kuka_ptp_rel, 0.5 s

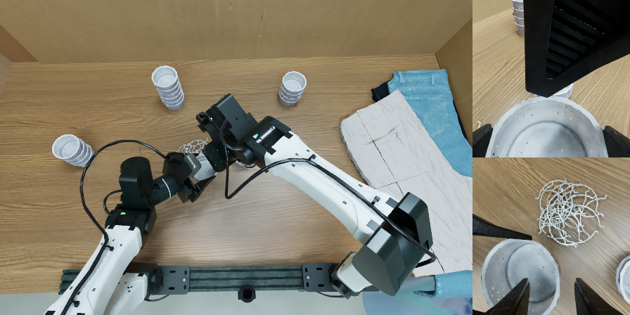R joints 43 104 86 -44 -12 7, 306 78 179, 19 46 -87, 65 -72 -24, 31. L joints -5 66 20 13 44 23, 279 109 149, 54 -74 -39, -81 -59 1, 75. Camera 75 32 801, 33 -2 -94, -2 -100 1

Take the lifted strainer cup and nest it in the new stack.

R: PTP_REL {A1 0.30, A2 0.86, A3 -2.49, A4 3.45, A5 -0.33, A6 0.10}
R: GRIP(32.2)
L: GRIP(60.1)
